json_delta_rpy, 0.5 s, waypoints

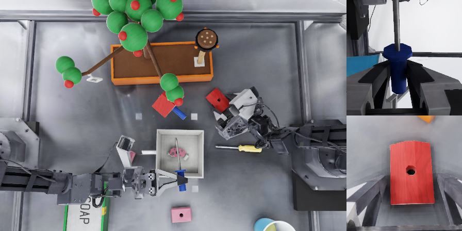R 154 -171 14, 55 49 -68, 67 -75 0, 56. L -64 -42 167, 5 -100 0, 4 0 100, 13. Camera -6 -5 883, 14 -2 -99, 0 -100 2

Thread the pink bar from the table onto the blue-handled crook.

{"right": {"position": {"x": -10.0, "y": -10.0, "z": 50.0}, "rotation": {"roll": 0.0, "pitch": 0.3, "yaw": 0.3}, "grip": 1.00}, "left": {"position": {"x": 10.0, "y": 10.0, "z": 65.0}, "rotation": {"roll": -6.1, "pitch": 37.1, "yaw": 0.9}, "grip": 0.00}}
